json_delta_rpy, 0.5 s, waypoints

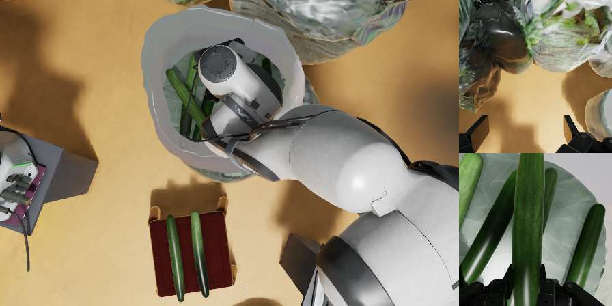R 377 -10 465, 10 -13 -99, 58 -80 16, 32. L 350 536 888, 46 2 -89, 2 -100 -2, 88. Camera 169 -14 1431, 5 -4 -100, 35 -94 6

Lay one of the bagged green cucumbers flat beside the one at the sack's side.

{"right": {"position": {"x": 2.1, "y": -62.8, "z": -10.7}, "rotation": {"roll": -3.2, "pitch": -1.7, "yaw": -16.4}, "grip": 0.00}}
